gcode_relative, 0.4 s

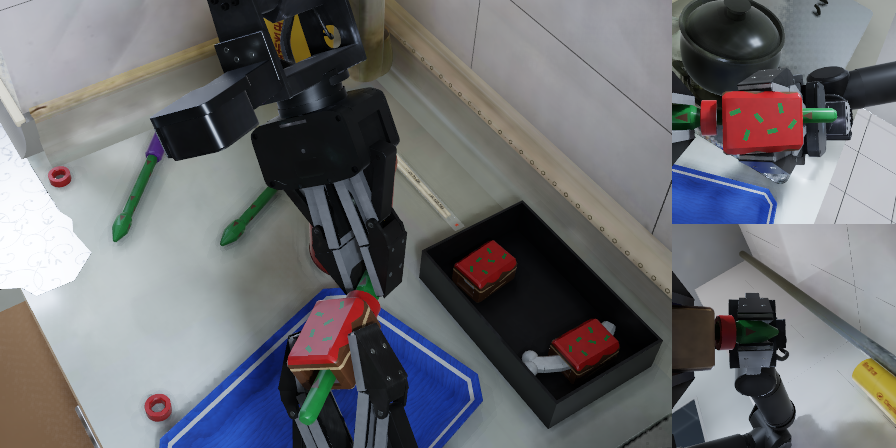R 279 -105 285, 23 70 68, -53 67 -51, 42. L 331 -67 291, -2 -62 -79, -52 67 -52, 17. Camera 90 -409 829, 35 55 -76, 85 -53 0

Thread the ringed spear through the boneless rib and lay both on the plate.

T1 G91 G1 X0.0 Y0.6 Z0.3 A0.0 B-0.2 C0.1 S56.6
T2 G91 G1 X-1.6 Y-0.2 Z-0.5 A0.0 B0.2 C-0.3 S0.0
